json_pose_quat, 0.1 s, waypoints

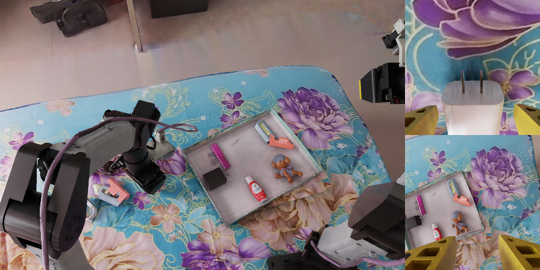R 255 -369 319, 50 15 -85, 0 -99 -17, 36. L 277 119 23, -2 1 -100, -78 -63 1, 65. Camera -81 19 808, 51 -8 -86, -15 -99 0
{"right": {"position": [0.255, -0.369, 0.319], "rotation": [0.084, -0.962, 0.022, -0.260], "gripper": 0.036}, "left": {"position": [0.277, 0.119, 0.023], "rotation": [0.002, -0.902, 0.432, 0.011], "gripper": 0.065}}

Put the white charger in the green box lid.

{"right": {"rotation": [0.079, -0.963, 0.021, -0.258], "gripper": 0.035}, "left": {"position": [0.279, 0.119, 0.022], "rotation": [0.005, -0.905, 0.425, 0.007]}}
